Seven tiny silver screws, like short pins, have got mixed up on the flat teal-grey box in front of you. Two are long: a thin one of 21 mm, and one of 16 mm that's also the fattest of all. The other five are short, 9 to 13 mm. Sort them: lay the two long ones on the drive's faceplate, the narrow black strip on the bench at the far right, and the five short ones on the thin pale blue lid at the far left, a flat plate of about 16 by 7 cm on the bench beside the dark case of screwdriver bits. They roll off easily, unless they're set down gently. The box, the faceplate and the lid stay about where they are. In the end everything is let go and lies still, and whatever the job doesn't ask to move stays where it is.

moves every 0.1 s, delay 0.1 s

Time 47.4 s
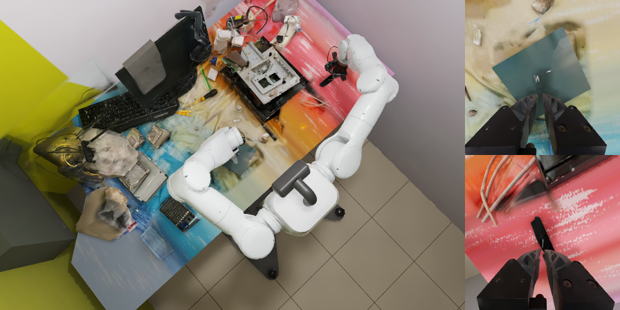C578 R624860431500600500473500596009e624749366 L493858327500600500546500411008e464736280

hold
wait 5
L504504502500501500500
L507507504
L508509505500502500500
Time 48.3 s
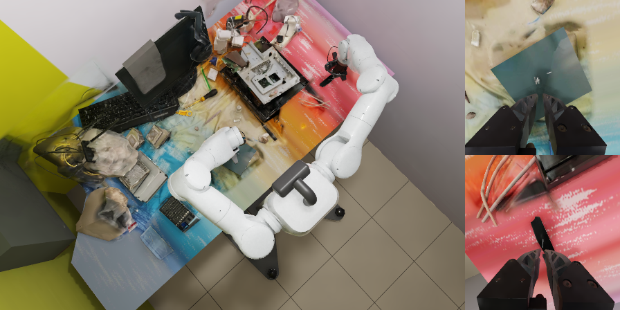C578 R624860431500600500473500596009e624749366 L494859328500600500546500411008e465737281

L507509505
L504509503
L502508501
L501506501
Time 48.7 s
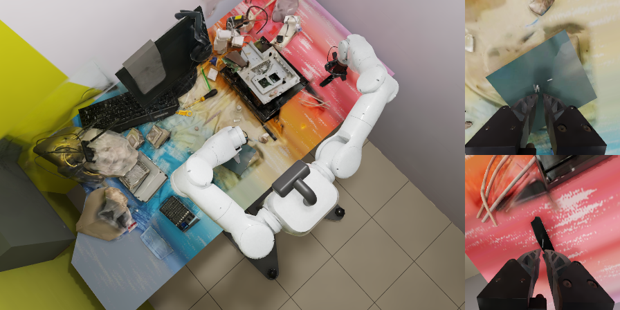C578 R624860431500600500473500596009e624749366 L496863329500600500544500410008e466740284

L500505500e505498505
L499503500e506497504
L498501500
L500500502
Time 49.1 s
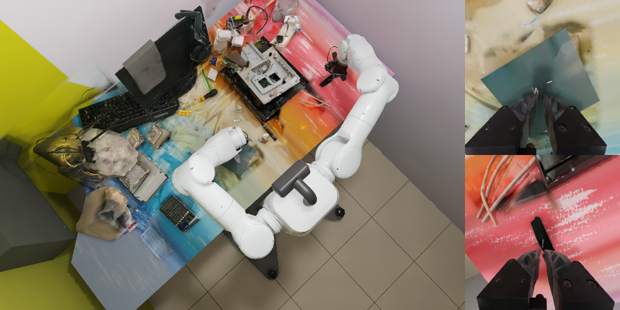C578 R624860431500600500473500596009e624749366 L497865329500600500544500410008e467740285

L501500502
L502500502
L503500502
L504500502
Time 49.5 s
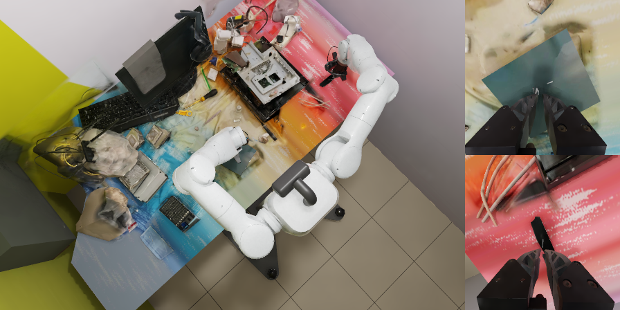C578 R624860431500600500473500596009e624749366 L497865329500600500544500410008e468740286

L504500502
L503501501e506497504
L502501501e506496504
hold
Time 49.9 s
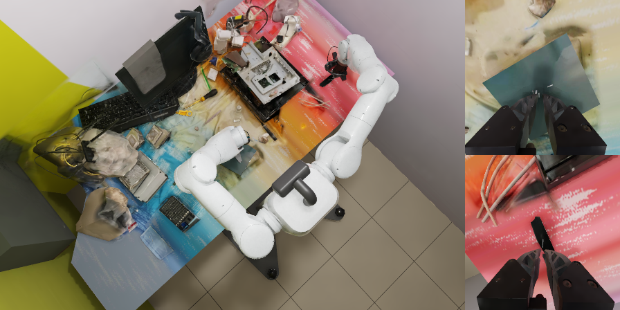C578 R624860431500600500473500596009e624749366 L498865330500600500545500410008e469740286

hold
hold
hold
L500501500500500499495
L500501500500500499495
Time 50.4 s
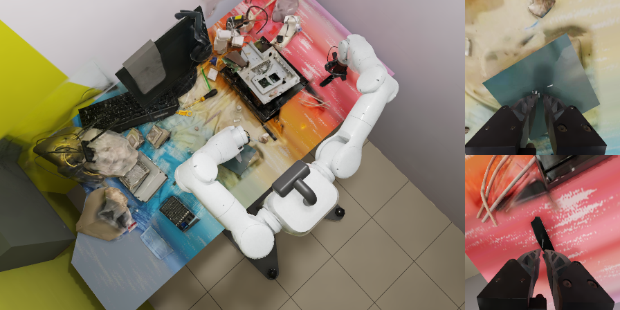C578 R624860431500600500473500596009e624749366 L498865330500600500544500410006e469739287

hold
L499500501
hold
hold
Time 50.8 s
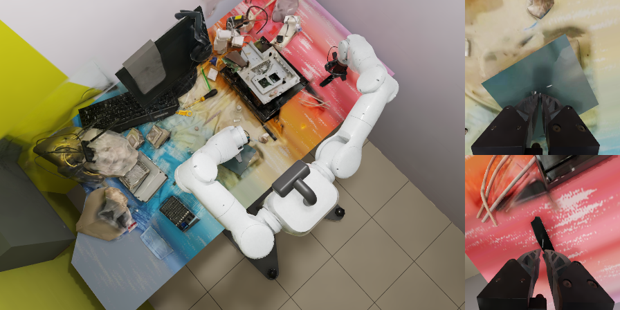C578 R624860431500600500473500596009e624749366 L498865330501600500544499410001e469739287

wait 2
L500497500
L500494500
L496489498
L492486496
L490486496
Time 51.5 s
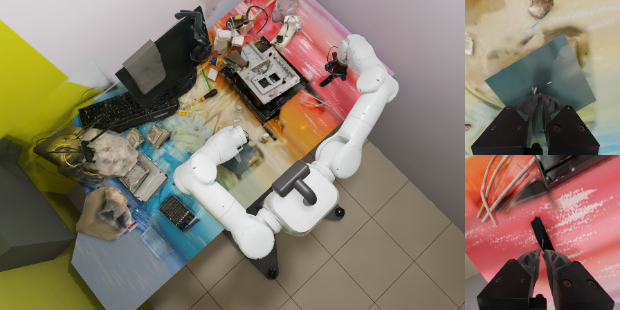C578 R624860431500600500473500596009e624749366 L497862329501600500544499410001e469737285

L490487496
L494492497
L498497499
hold
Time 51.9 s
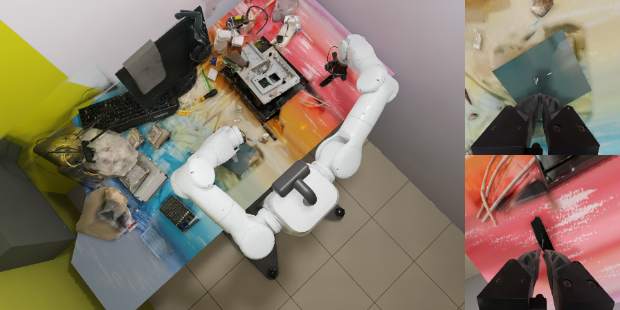C578 R624860431500600500473500596009e624749366 L494858328500600500545500410001e468733282

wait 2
R497492498 L498493497500499500500
R495484496 L496486494500497500500
R485475491 L487479484500494501500
R476468486501501500500 L480476476500492500500
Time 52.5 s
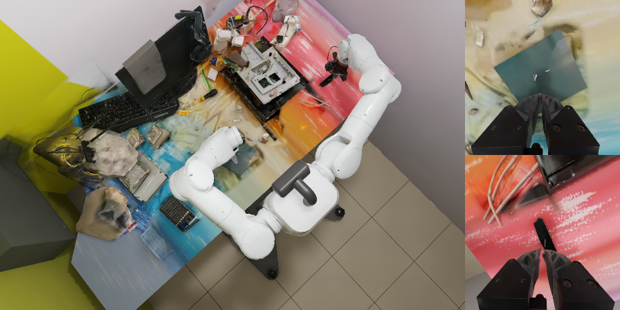C578 R623856428500600499474501597009e625745365 L493854326500600500547500412001e466731278

R461465475 L469477463500489500500
R451466466 L461479452500487500500
R445472459 L457484445500486501500e480489432
R443477457500500501500e500473482 L455487444500485501500e484494428
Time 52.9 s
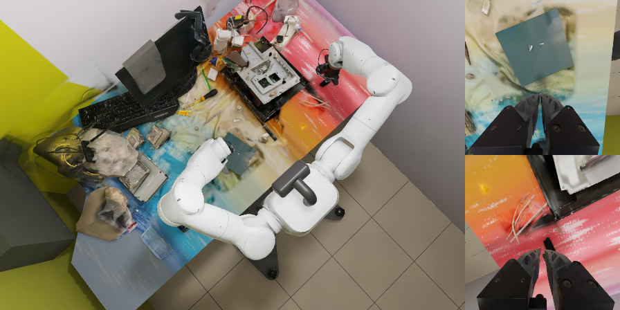C578 R607844417501600500476501597009e625731359 L479846310500600500561500420001e460723258

R441482454e501482486 L456491442499485499500
R438484455 L455493443500485500500
R437488454501499501500 L454497443500484500500
R438491454 L455499442500484500500e508508434
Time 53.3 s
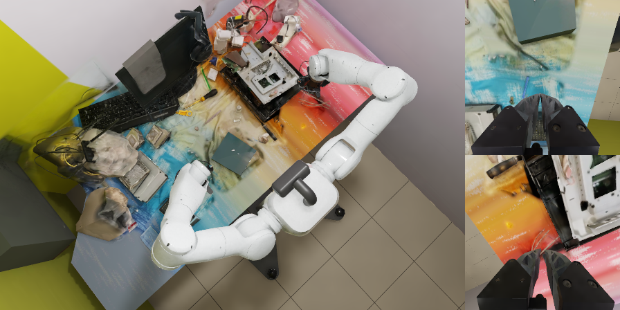C578 R584838398500600500478501598009e624724354 L461842286500600500575500434001e458722230

R439495452 L453501442500484500500e511510440
R440498452500499500500e486512517 L454504443500484500500
R440501450e477514523 L452506443500484500500
R439503449 L453508442500484500500
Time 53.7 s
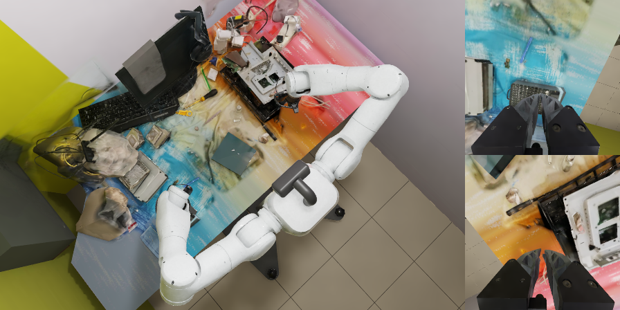C578 R560836380501600501480499598009e618725359 L443843263501600500587499451001e462724209

R440507450499498500500 L452512441500484501500
R442509450499499500500 L453516441499484501500e501513483
R443513449e422490507 L455521443499484500500e495520485
R443515451e412484495 L458524448500485500500
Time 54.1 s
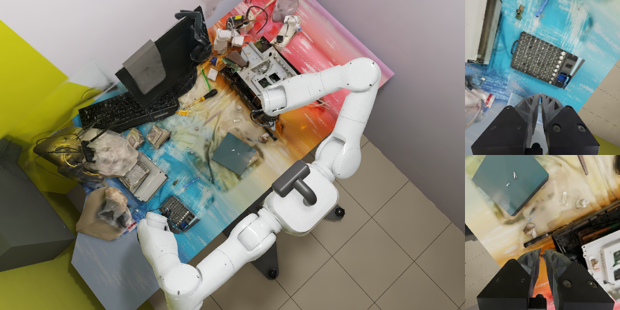C578 R535838360499600500482500598009e599729366 L424849240501600500596499471001e464727202

R446519457501498498500 L464527456499487501500
R448522458 L472530463499489500500
R457525463 L481528475500491500500
R463527468500499500500e443512481 L486526483499493500500
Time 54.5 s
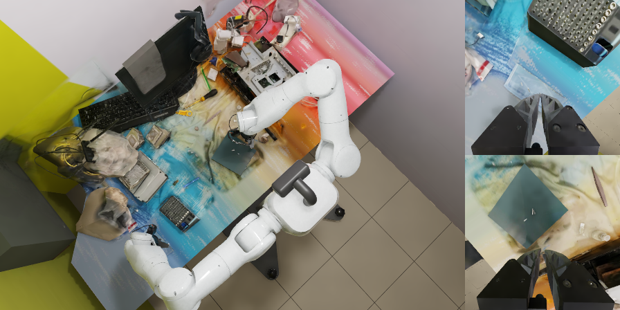C578 R514845342500600500481500598009e568727363 L412860224501600500599499488001e461737199

R475527478e457512483 L492518492499496500500
R484526486 L496512496500497500500
R493520493 L497505498
R497514495 L498501499
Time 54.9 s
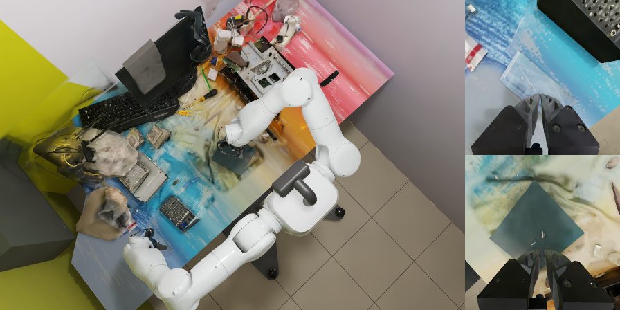C578 R504855334500600500481500598009e552732357 L409867221501600500600499493001e459745197

R499507499 L498499500
R500503500
hold
hold
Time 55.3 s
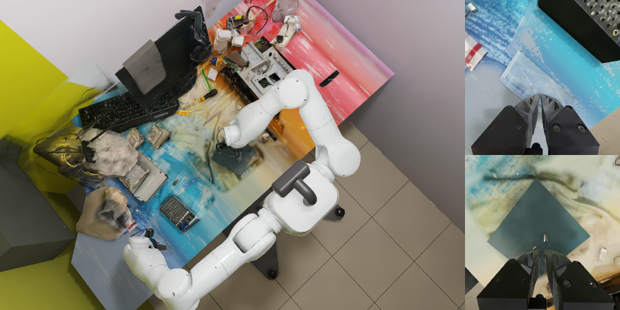C578 R503857333500600500481500598009e549735357 L409867221501600500600499493001e459745197

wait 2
R498504499 L499503499
R496507499 L499506499
R495509499 L500507500
R496510500 L500507500
R498509499 L499505500
